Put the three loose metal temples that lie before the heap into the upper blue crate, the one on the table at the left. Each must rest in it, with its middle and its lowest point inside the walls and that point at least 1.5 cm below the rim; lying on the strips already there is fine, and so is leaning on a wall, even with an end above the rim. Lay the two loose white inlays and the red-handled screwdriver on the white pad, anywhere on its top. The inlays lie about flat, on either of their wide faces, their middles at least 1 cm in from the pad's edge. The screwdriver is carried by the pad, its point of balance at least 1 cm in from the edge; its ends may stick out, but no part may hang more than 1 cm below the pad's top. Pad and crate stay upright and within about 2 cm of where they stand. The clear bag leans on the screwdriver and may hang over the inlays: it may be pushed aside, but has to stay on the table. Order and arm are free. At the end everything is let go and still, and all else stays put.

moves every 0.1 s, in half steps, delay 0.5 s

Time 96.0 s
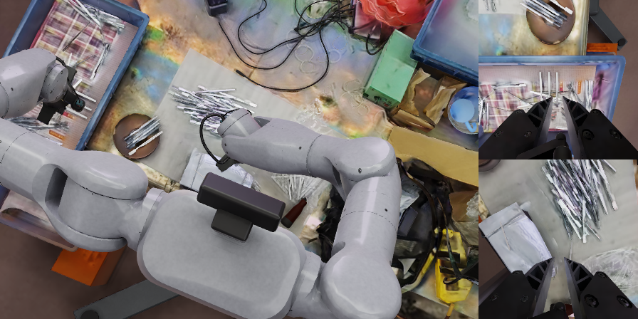C581 R502894315500600500577500564015e557781288 L393882345495600502456500410016e388750305

R499508498
R493500499
R495500498
R497500497
R497500497
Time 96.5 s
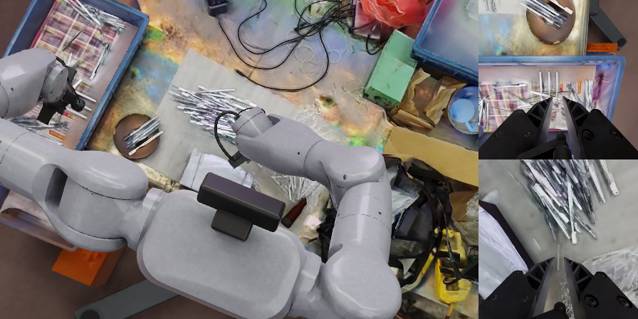C581 R509905318500600500579500561015e554785285 L393882345495600502456500410016e388750305

hold
hold
hold
R499506498
R499514498
R499518498
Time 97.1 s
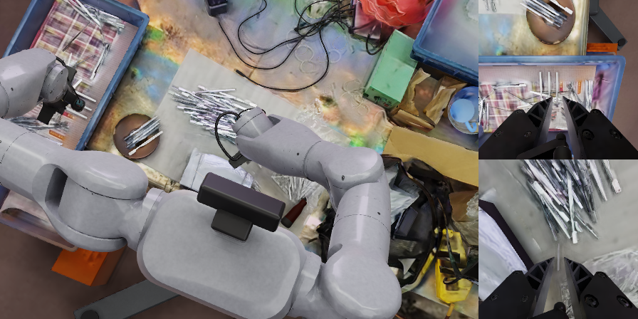C581 R509906318500600500579500561015e553785284 L393882345495600502456500410016e388750305

R499516498500502500500
R499514498
R499514498
R500510500
R500506500
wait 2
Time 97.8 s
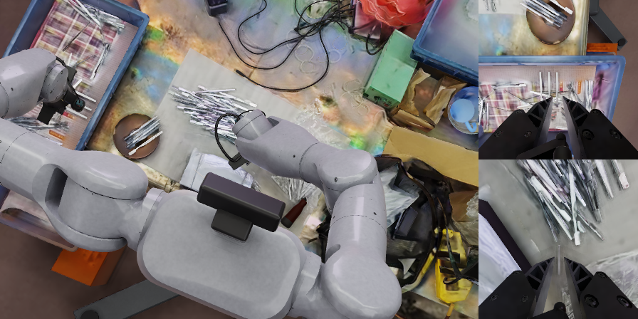C581 R509909318500600500580500560015e550787283 L393882345495600502456500410016e388750305

R500502500500500500495
R501502502500500500495
R500500500500500500495
R500500500500500500495
R499500498500500500495
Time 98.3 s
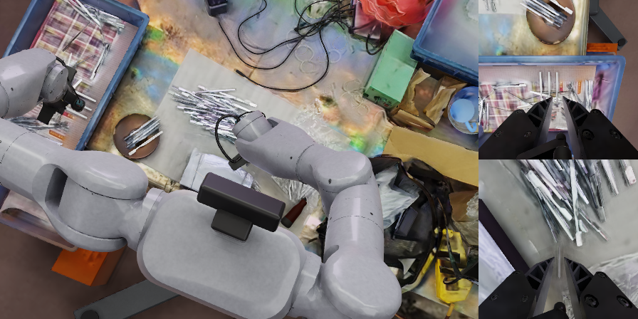C581 R509910317500600500580501560015e549787283 L393882345495600502456500410016e388750305

hold
hold
hold
hold
R500488500500500500507
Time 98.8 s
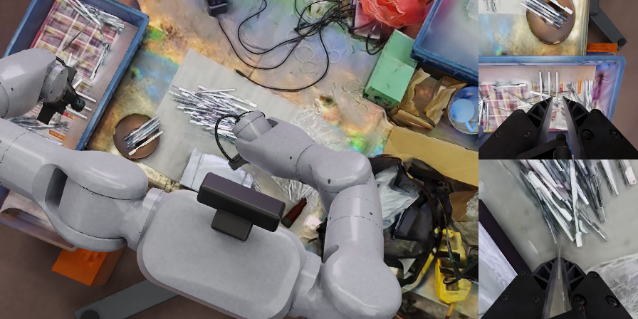C581 R509910318500600500580500560003e549787283 L393882345495600502456500410016e388750305

R500476500
R502468506e525478518
R505468507e523476519
R507468508
R504472505
R501472504
R502470506
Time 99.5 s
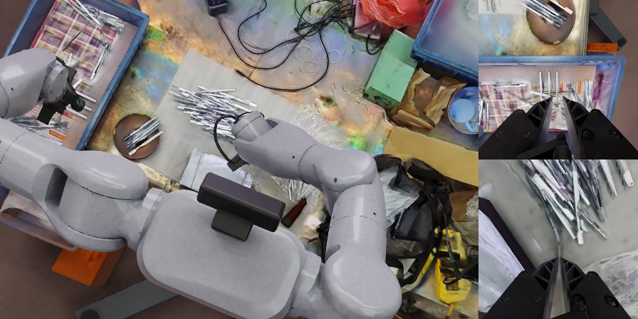C581 R508908317499600499580501560003e551786284 L393882345495600502456500410016e388750305

R502468506
R502468506e516474517
R502468506e514472518
R506472509
R502484506
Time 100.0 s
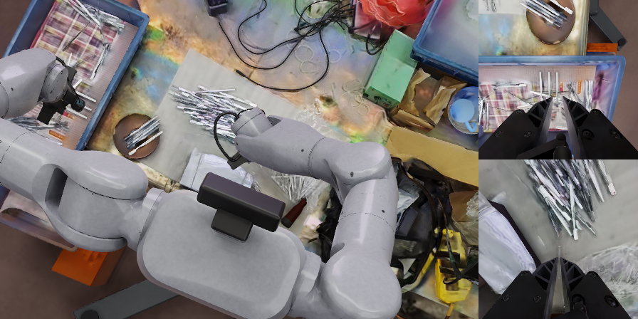C581 R508901317500600500580501560003e557782286 L393882345495600502456500410016e388750305

R501494504
R501496504
R501496504
hold
hold
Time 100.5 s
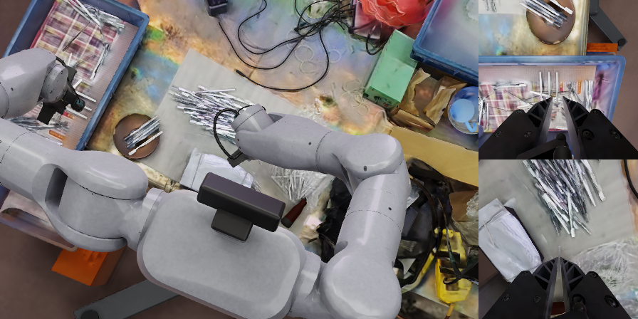C581 R509894317500600500580501560003e560777289 L393882345495600502456500410016e388750305

hold
R483506496500496500500e485508500
R437516488499484498500e447524497
R380524475500472500500e403540494
R338518461499468503500e378542486
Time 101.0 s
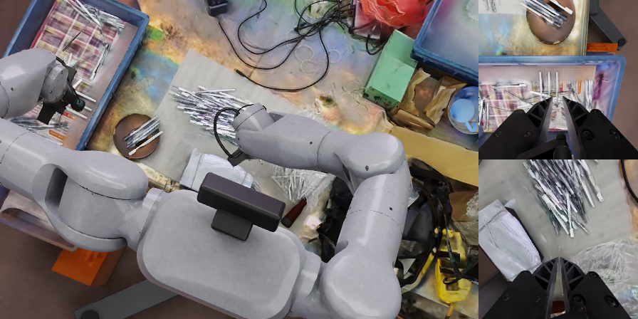C581 R509894317500600500580500560003e559778289 L393882345495600502456500410016e388750305

R341508458499472503500e382534480
R382498468500482504500e415520482
R441498483500492504500e460508492
R485500495
hold
hold
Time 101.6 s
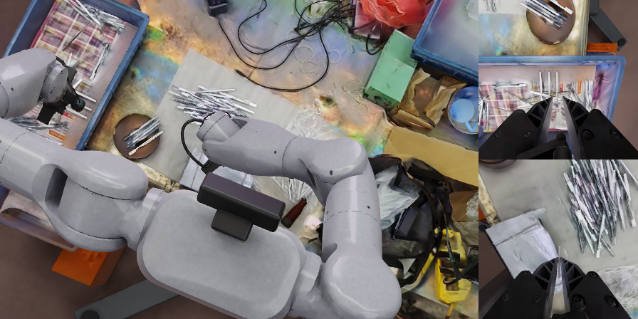C581 R489897314502600500568498573003e545783288 L393882345495600502456500410016e388750305

hold
R498506501
R498510501
R497512499
R497510497
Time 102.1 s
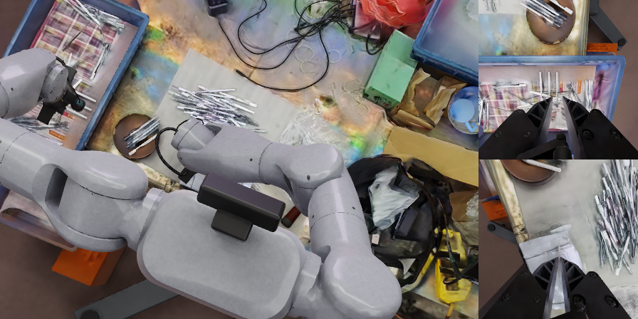C581 R478897311500600500564500577003e536785286 L393882345495600502456500410016e388750305

R497510499
R497508499
R499504498500500500514
R497502499500500500512e493494505
R497500499500500500507e493494505
R500498504
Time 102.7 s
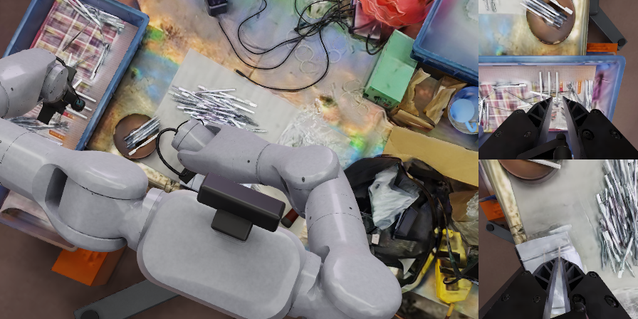C581 R478899311500600500564500577003e534786285 L393882345495600502456500410016e388750305

hold
hold
R499488498498500501526
R499476498500500500526
R503474503500500500515
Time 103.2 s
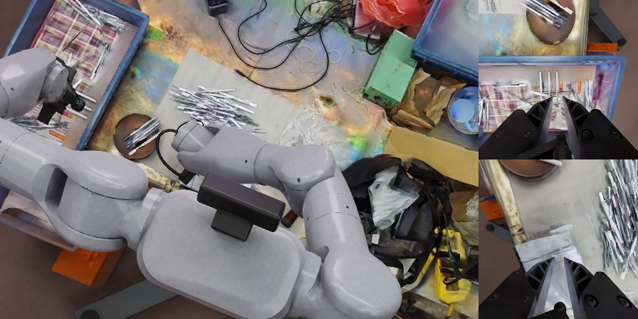C581 R478900311500600500564500577014e533785285 L393882345495600502456500410016e388750305

R503488501
R503496503
hold
hold
hold
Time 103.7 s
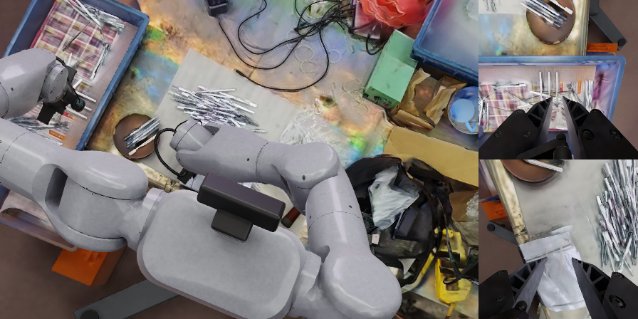C581 R477897310500600500563500577039e535785286 L393882345495600502456500410016e388750305

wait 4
R504502499501504502500e506500500
R511502496502514506500e530502499
R529502491504528511500e558502499
R548496485505544513500e585498496
R575488479503558507500e600494490
R594480467498564501500e605488484
R606472458494566496500e604484480
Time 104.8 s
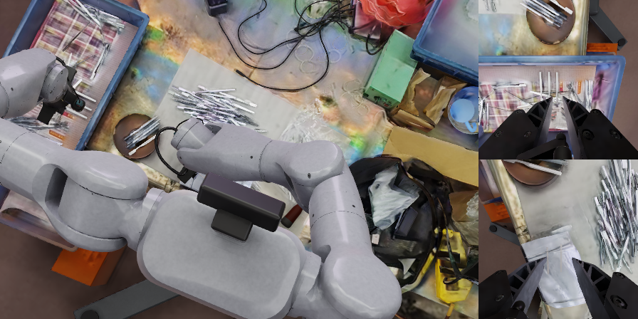C581 R477896310498600500566501575040e538784287 L393882345495600502456500410016e388750305

R603468450491560493500e592480478
R585470453490548491500e574482479
R555478470493530492500e545488484
R523490487497512497500e519494493
R504498499
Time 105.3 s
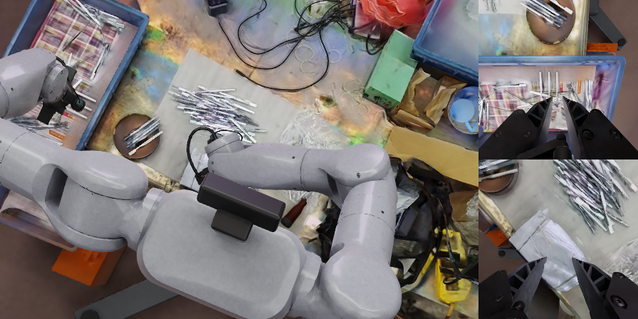C581 R492893304494600505593504538040e557783285 L393882345495600502456500410016e388750305

hold
hold
hold
R505504496499506503500e507500495
R522512485497524503500e523502482
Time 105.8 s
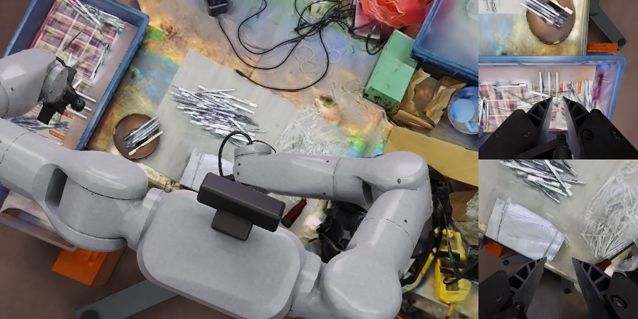C581 R507888296500600500600500509040e571780281 L393882345495600502456500410016e388750305

R549522472495544504500e542504464
R572530458495560504500e557502449
R591532453496570501500e564500438
R602532448497572497500e564496434
R605526450498564494500e556494435
R591518457499552492500e545492445
R561510469500532494500e526494464
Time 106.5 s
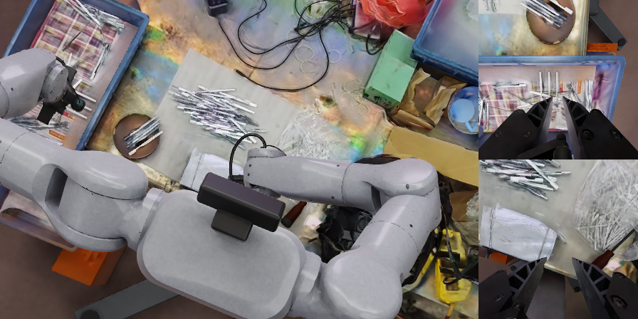C581 R512891294497600499599503487040e576780277 L393882345495600502456500410016e388750305

R523504487501512497500e511498485
R505502496
hold
R499500496
hold
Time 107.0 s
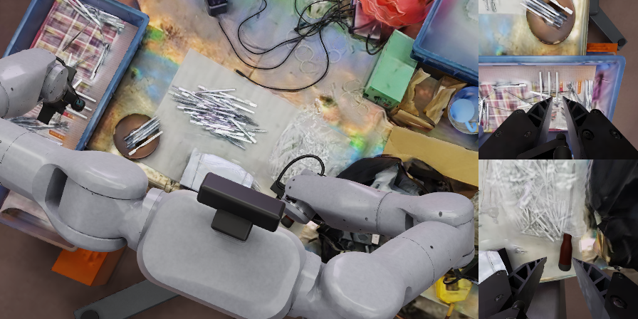C581 R534897284500600500578500438040e588779264 L393882345495600502456500410016e388750305

hold
hold
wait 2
R502516499e492508501
R503552501e475524503
R503578501498502501500e460538503
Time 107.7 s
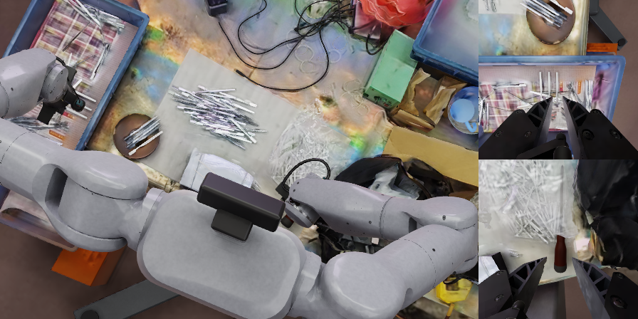C581 R536897283500600500576500435040e589779262 L393882345495600502456500410016e388750305

R499566498e462534502
R496530500e479518502
R494506502
R497500503
R497500503
R497500503
R497500503
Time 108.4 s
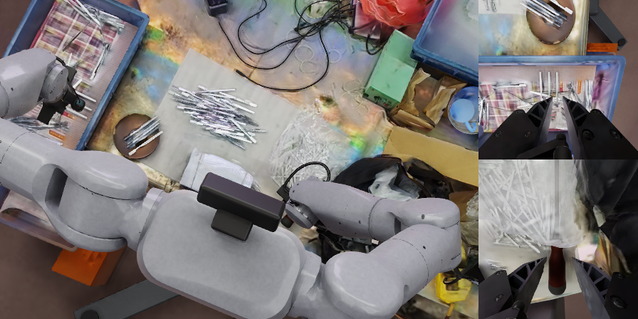C581 R537909282500600500576500434040e584784262 L393882345495600502456500410016e388750305

hold
R498500501500500500460
R498500501500500500460
R500500500500500500474
R500500500500500500475
R500500500500500500475
hold
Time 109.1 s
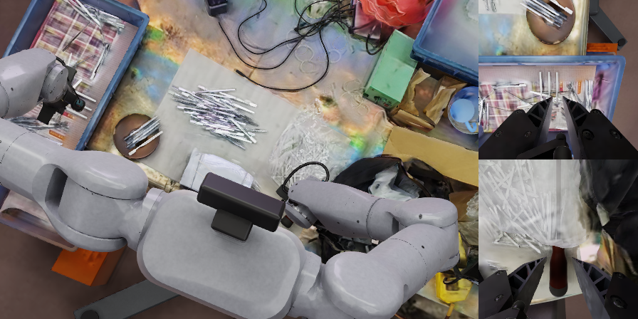C581 R537909283500600500576500434033e583785262 L393882345495600502456500410016e388750305

hold
hold
hold
R477492501493502505490e493502505
R418470498476506516490e480508514
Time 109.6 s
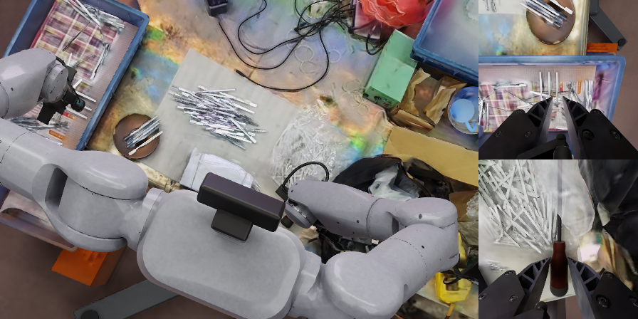C581 R537909283500600500576500434026e583785263 L393882345495600502456500410016e388750305

R343430500459508532490e461516526
R298390507451502545490e451518533
R309374512459494549490e452514532
R370402513475494536490e468508522
R445456509491498516490e486504508
R487490501
hold
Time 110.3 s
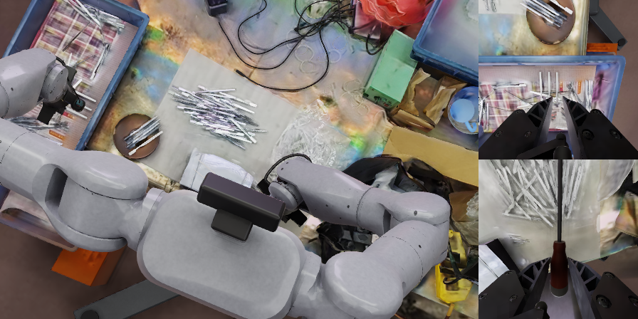C581 R517900280485596477573495432026e579786265 L393882345495600502456500410016e388750305

hold
hold
R500512504506494493490e488500509
R496540517520484479490e461502531
R486562540539470467490e429500554
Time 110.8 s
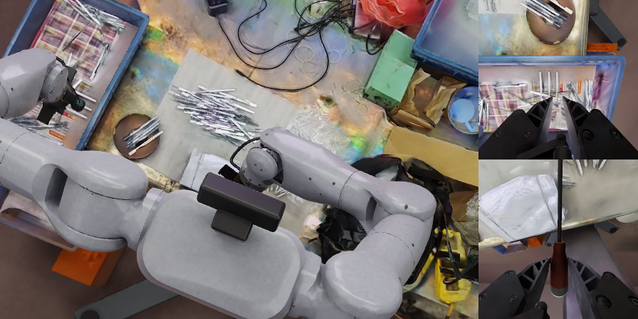C581 R495884282467586462575500434026e572788270 L393882345495600502456500410016e388750305

R477558572555460465490e407494563
R471538589557460471490e409490558
R472516571542472481490e434490539
R484502535519486493490e469494519
R496498510506496498490
R501500504
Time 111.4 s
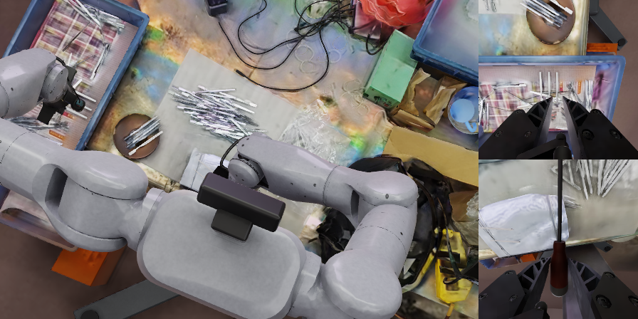C581 R495894288487597477583498445026e565789275 L393882345495600502456500410016e388750305

hold
hold
R501502502
R501506502
R500508500
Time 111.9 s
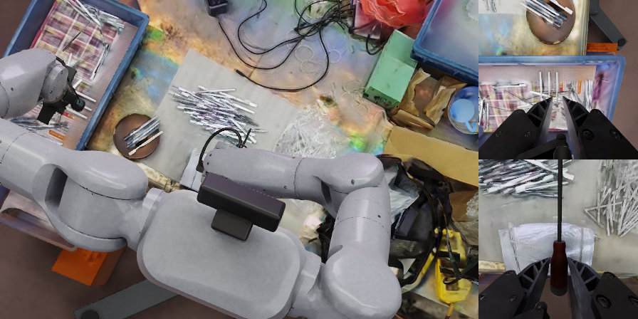C581 R492897299500600500591500458026e553787282 L393882345495600502456500410016e388750305

R499506498
R499506498
R500506500
R499504498500498500514
R499502498500498500514
R499500498498500501512
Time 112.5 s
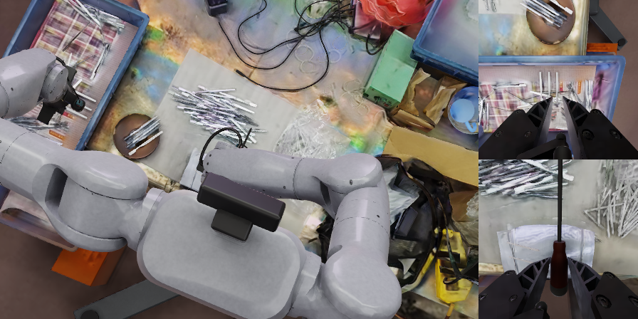C581 R492898299500600500591500458026e553787282 L393882345495600502456500410016e388750305

hold
hold
hold
hold
hold
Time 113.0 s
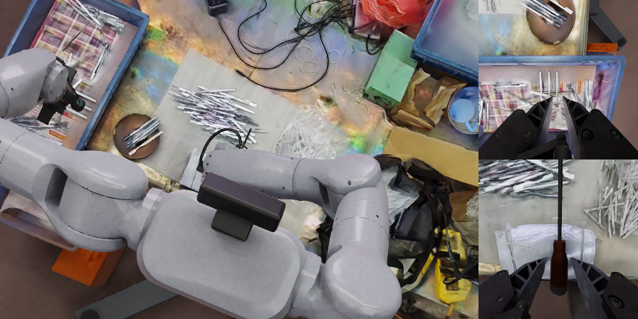C581 R492899299500600500591500459038e553788282 L393882345495600502456500410016e388750305

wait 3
R499488503e506494504
R497458508503500501500e518478519
R496422510e530458533
R500402506e537446539
R506406500e536446535
R508434499e525460525
R507470501e511480511
R504492500
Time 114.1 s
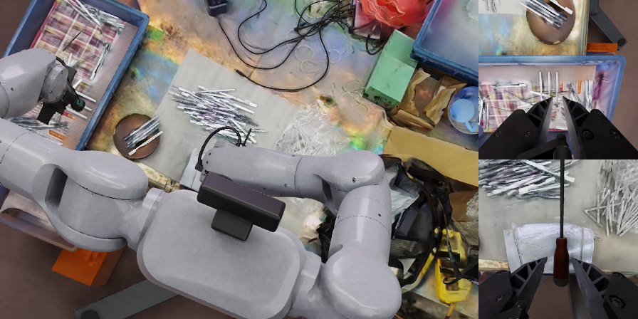C581 R491893299499600500591500458039e554785284 L393882345495600502456500410016e388750305

R504500499
hold
hold
hold
hold
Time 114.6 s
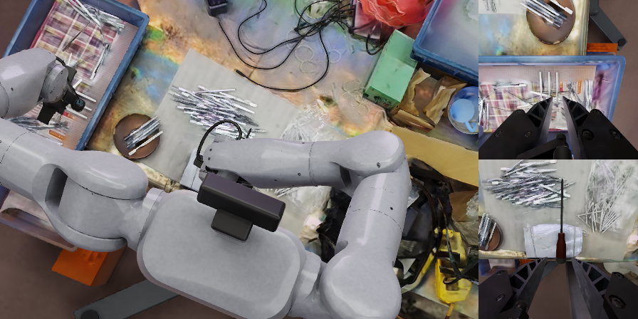C581 R491878299499600501591501459039e560776290 L393882345495600502456500410016e388750305

hold
hold
hold
hold
hold
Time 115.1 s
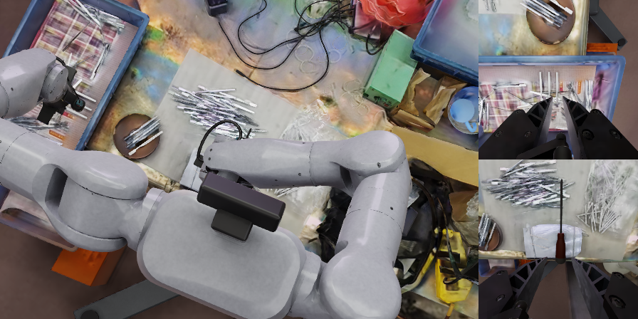C581 R492878299499600501591501459039e561776290 L393882345495600502456500410016e388750305

hold
hold
hold
hold
hold
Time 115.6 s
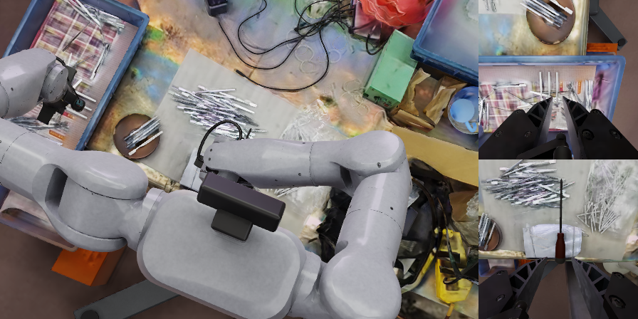C581 R492878299499600501591501459039e561776290 L393882345495600502456500410016e388750305

hold
hold
hold
hold
hold
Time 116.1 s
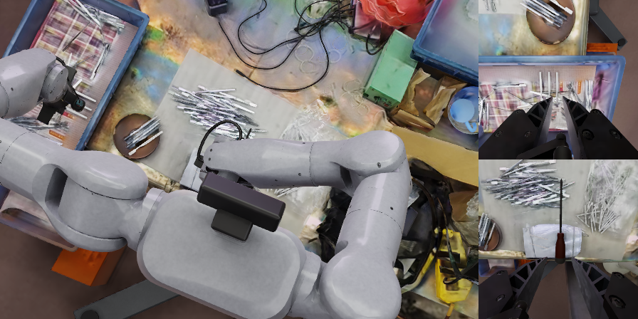C581 R492878299499600501591501459039e561776290 L393882345495600502456500410016e388750305

done
